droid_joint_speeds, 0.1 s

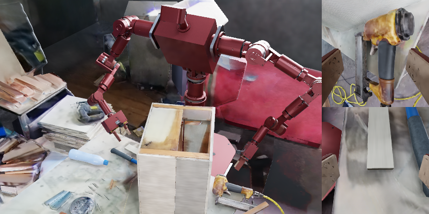R joints 133 -61 -107 -72 79 68 -90, 283 -258 75, 13 69 -71, 98 -18 0, 74. L joints 47 21 -10 -101 64 25 -65, 281 436 136, 64 -31 -70, -77 -26 -59, 62. Camera 1680 739 1450, -73 -39 -56, -47 88 0

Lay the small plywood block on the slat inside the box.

[0.02, -0.11, -0.06, 0.16, -0.05, -0.10, -0.09, 0.00, 0.00, 0.00, 0.00, 0.00, 0.00, 0.00, 0.00, 0.19]
